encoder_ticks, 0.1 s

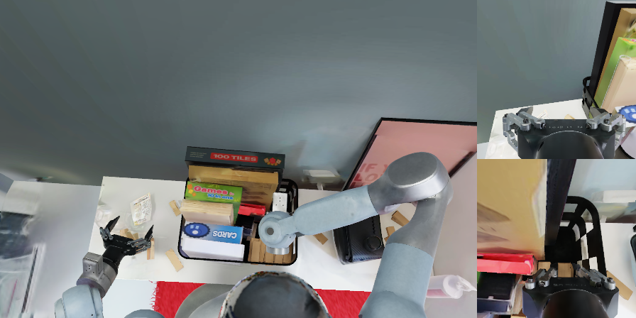R joints 27 66 -99 117 143 22 69, 361 -97 74, 35 -13 -93, -8 -99 11, 24. L joints 107 -79 -73 -135 -17 33 41, 305 339 221, 80 -21 -56, -24 -97 1, 104. Camera 73 39 1284, 37 1 -93, 1 -100 0
2361,2800,927,3374,3678,2302,2835,24,3266,1147,1217,517,1858,2422,2517,104

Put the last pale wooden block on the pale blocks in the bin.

2347,2805,918,3360,3668,2306,2827,12,3266,1147,1217,517,1858,2422,2517,104
